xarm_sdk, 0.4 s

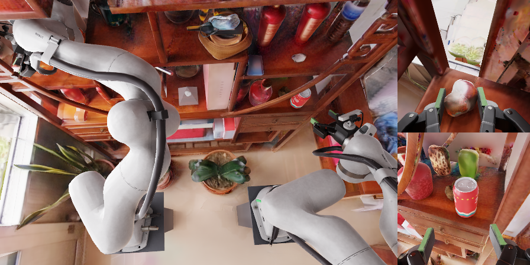R 338 -530 139, 83 30 -47, 34 -94 0, 83. L 503 629 357, -28 74 -61, 93 36 0, 50. Camera -38 1 1122, 32 -1 -95, -6 -100 -1
right.set_servo_cartesian([338.2, -529.6, 139.2, -180.0, -61.9, 20.0])
right.set_gripper_position(776)
left.set_servo_cartesian([503.1, 628.6, 356.9, 179.9, -52.3, 110.9])
left.set_gripper_position(471)

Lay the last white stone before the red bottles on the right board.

right.set_gripper_position(772)
left.set_servo_cartesian([500.7, 627.5, 361.2, 180.1, -51.8, 110.8])
left.set_gripper_position(101)
